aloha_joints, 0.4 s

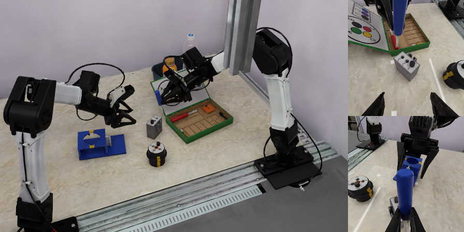R joints 26 108 67 -8 -65 -53, 313 -77 137, -15 94 -32, 98 19 10, 15. L joints -33 110 71 -15 48 46, 307 46 108, -8 -84 -54, -100 10 0, 60. Camera -643 245 909, 72 -27 -64, -36 -93 -1
[-0.576, 1.920, 1.243, -0.260, 0.839, 0.795, 0.64, 0.454, 1.891, 1.164, -0.133, -1.135, -0.930, 0.16]

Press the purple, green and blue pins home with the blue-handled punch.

[-0.576, 1.920, 1.243, -0.260, 0.839, 0.795, 0.64, 0.467, 1.835, 1.347, -0.720, -0.809, -1.205, 0.00]
